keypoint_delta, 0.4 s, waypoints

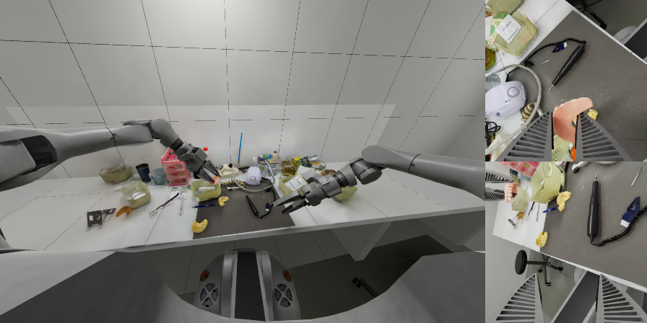R 169 453 428, -81 59 0, 57 78 25, 80. L -135 406 577, 56 81 17, -40 44 -80, 32. Base. Camera 591, 0 47 88, 100 -1 0

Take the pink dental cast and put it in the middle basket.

R500498501497497499502504501 L495513566433518521409554471 B500500500
